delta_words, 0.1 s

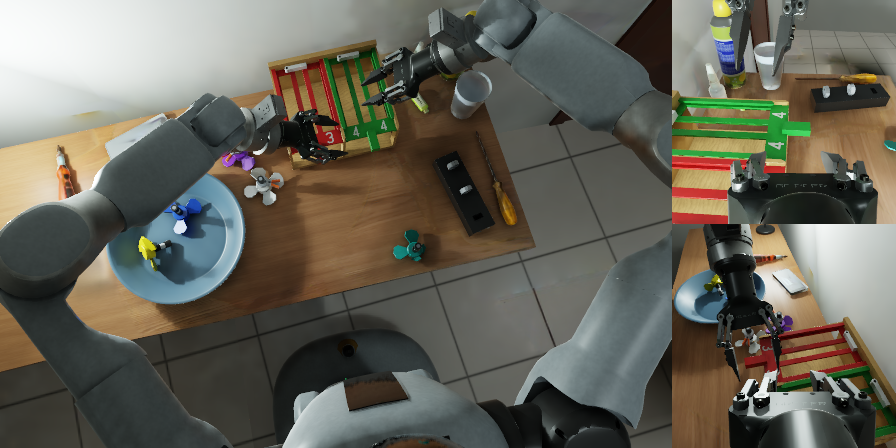R 58 872 466, -71 71 -2, -3 0 100, 40. L 10 958 409, 72 66 22, 29 0 -96, 67. Camera 1109, 0 97 23, 100 0 0

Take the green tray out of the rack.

R left 1 tipaway 0 open 1 L right 33 down 1 away 2 cw 3 tipright 1 open 1
